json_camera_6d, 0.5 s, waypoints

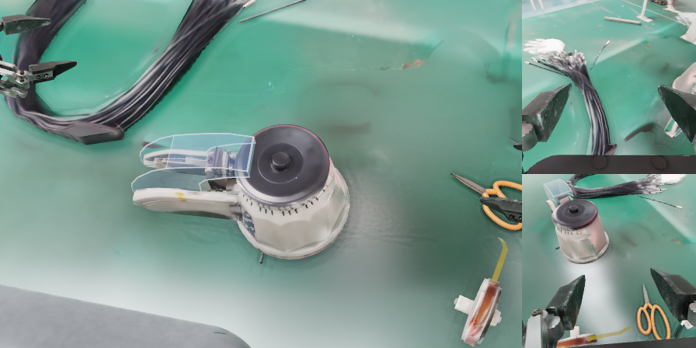R 255 0 615, -53 -11 84, 58 -77 27, 73. L -263 -173 772, 81 -28 51, 53 71 -45, 88. Camera 791, -15 -45 -88
{"right": {"position": [0.255, 0.000, 0.615], "rotation": [-0.615, -0.632, -0.472, 0.584, -0.767, 0.266], "gripper": 0.073}, "left": {"position": [-0.263, -0.173, 0.772], "rotation": [0.236, -0.642, -0.730, 0.534, 0.713, -0.455], "gripper": 0.088}}

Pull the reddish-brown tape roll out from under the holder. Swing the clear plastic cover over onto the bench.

{"right": {"position": [0.247, 0.029, 0.621], "rotation": [-0.819, -0.400, -0.412, 0.230, -0.886, 0.403], "gripper": 0.063}, "left": {"position": [-0.236, -0.135, 0.749], "rotation": [0.342, -0.567, -0.749, 0.326, 0.820, -0.471], "gripper": 0.088}}
